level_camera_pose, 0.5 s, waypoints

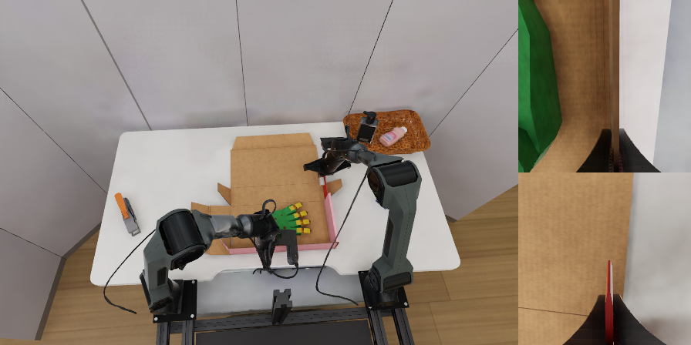R 201 1015 554, -15 98 13, 98 13 13, 2. L -5 1003 275, -2 100 -1, 5 0 -100, 2. Camera 1051, -2 88 48, 100 2 0
R550754388485598513598513513002 L499751319498600499505500400002

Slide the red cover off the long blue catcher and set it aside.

R549753388478597513597520511000 L499753319498600499508500400000
